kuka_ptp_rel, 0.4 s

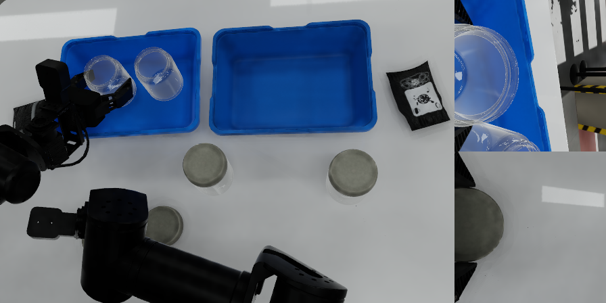R joints -21 0 71 -88 19 60 39, 232 215 13, -2 50 -87, 100 2 -1, 81. L joints -30 39 -62 -68 56 0 13, 585 209 49, 82 -22 -53, -26 -97 0, 90. Camera 148 -190 841, 30 17 -94, 3 -99 -16

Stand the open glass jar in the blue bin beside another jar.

R: PTP_REL {A1 -0.82, A2 -0.06, A3 0.80, A4 0.72, A5 -1.66, A6 -0.35, A7 -1.16}
R: GRIP(99.6)
L: PTP_REL {A1 -0.07, A2 0.07, A3 0.01, A4 -0.13, A5 0.15, A6 0.27, A7 -0.05}
L: GRIP(99.6)
